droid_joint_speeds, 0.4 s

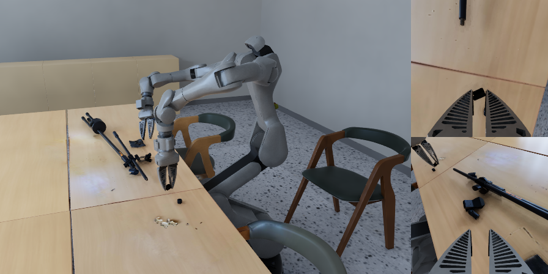R joints -24 -65 -50 -77 29 -32 75, 391 -280 96, 9 61 -78, 86 -45 -26, 37. L joints -35 52 127 -104 -49 56 -39, 337 277 58, -1 1 -100, -95 -32 1, 26. Base. Camera 489 1762 831, -20 -92 -34, -98 21 0

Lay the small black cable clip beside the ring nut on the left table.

[0.41, 0.13, -0.49, -0.16, -0.44, 0.75, 0.11, 0.68, -0.35, 0.85, 0.44, -0.45, 0.71, -0.18, -0.32, 0.82, 0.000, 0.000, 0.000]
